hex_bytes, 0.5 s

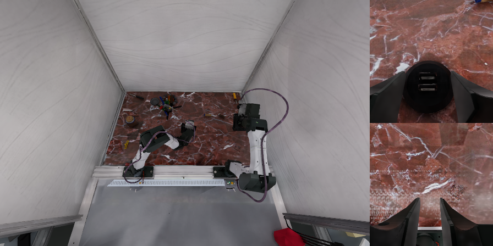R 334 735 411, 0 82 57, 100 -1 0, 25. L 51 928 514, 24 26 94, 97 1 -25, 56. Camera 964, 1 86 51, 100 -1 0

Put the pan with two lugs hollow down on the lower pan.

800800800800800800B638068028068037EF7F4FFF
